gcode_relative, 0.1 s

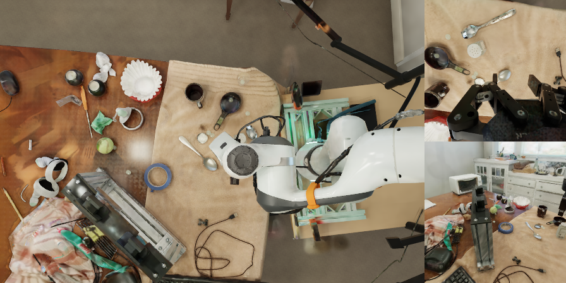R 334 -23 219, -1 -1 -100, 13 99 -1, 61. Camera 401 -13 1252, 0 -8 -100, -100 9 -1

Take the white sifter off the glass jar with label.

G91 G1 X-5.1 Y-10.7 Z-7.8 A0.1 B0.2 C-0.5 S61.4
